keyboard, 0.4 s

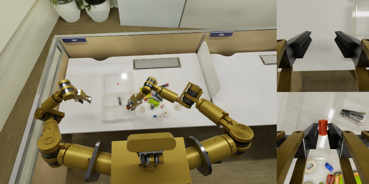R -87 1194 482, -36 93 6, -35 -20 92, 18. L -427 1114 496, 0 99 13, 100 -1 4, 50. Camera 1266, 0 89 47, 100 1 0

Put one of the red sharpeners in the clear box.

R> d1 f22 w2 x18
